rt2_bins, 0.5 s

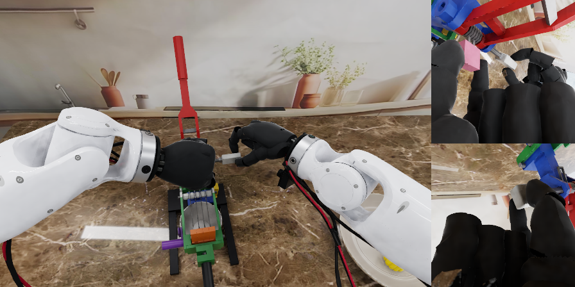R 529 -53 193, -11 87 -48, -99 -14 -2, 11, tips 13 -137 194, 18 -151 183, -25 -133 94, -8 -135 88, 8 -125 80. L 482 33 203, 39 3 -92, 16 -99 3, 19, tips -4 135 197, 4 158 188, -23 131 94, -13 128 84, 4 124 76. Camera 160 -10 625, 69 0 -73, 0 -100 0

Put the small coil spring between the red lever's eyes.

0 128 132 128 128 128 128 255 128 128 128 128 128 128 128 128 128 128 128 128 128 128 128 127 128 128 128 128 128 255 128 128 128 128 128 128 128 128 128 128 128 128 128 128 128
